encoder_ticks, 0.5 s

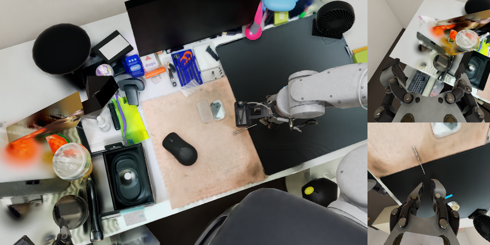R joints -32 9 -4 -127 -32 0 40, 229 -371 71, 20 10 -97, 66 -75 6, 17. L joints 88 -83 -93 -127 79 -6 -65, 459 248 231, 81 -10 -57, -14 -99 -2, 121. Camera 225 5 1162, 15 -19 -97, -78 -63 0
1685,2153,2001,605,1688,2043,2500,17,3050,1098,987,599,2942,1977,1311,121

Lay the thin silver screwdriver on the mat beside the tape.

1701,2091,2031,625,1665,1947,2565,17,3050,1098,987,599,2942,1977,1311,121
